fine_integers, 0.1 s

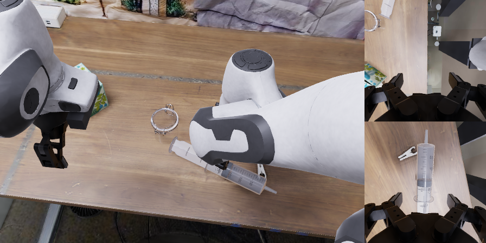R 436 -90 128, 0 0 -100, -93 36 0, 85. L 322 242 302, -2 0 -100, -100 0 2, 85. Camera 14 -15 885, 55 6 -83, 11 -99 0
43578,-8975,12834,17782,-25848,-41,8492,32232,24192,30194,22037,-22133,-220,8499

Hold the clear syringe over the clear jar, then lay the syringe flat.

43419,-9334,10061,17444,-26075,-35,8492,32232,24191,30195,22037,-22133,-220,8500
